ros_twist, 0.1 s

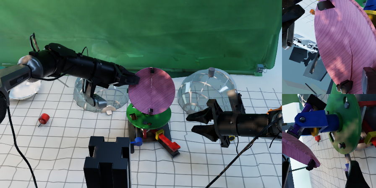R 379 -146 110, 40 81 -43, -19 -38 -90, 33. L 442 25 201, 32 -82 -48, 77 52 -37, 3. Camera -228 -36 718, 76 5 -64, 6 -100 0

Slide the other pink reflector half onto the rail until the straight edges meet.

right_twist: {linear: {x: 0.000, y: 0.000, z: 0.000}, angular: {x: 0.00, y: 0.00, z: 0.00}}
right_gripper: {position: 0.033}
left_twist: {linear: {x: 0.001, y: 0.001, z: -0.008}, angular: {x: -0.02, y: 0.08, z: 0.00}}
left_gripper: {position: 0.017}
